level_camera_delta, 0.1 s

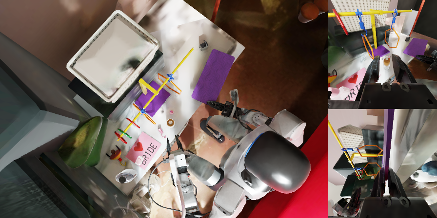R 196 1123 180, -92 12 38, 13 99 0, 5. L 34 1002 23, -23 26 94, 97 -1 24, 24. Camera 1170, 0 99 14, 100 0 0

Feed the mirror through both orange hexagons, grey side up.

R506494508516495491495 L500500500500500500499
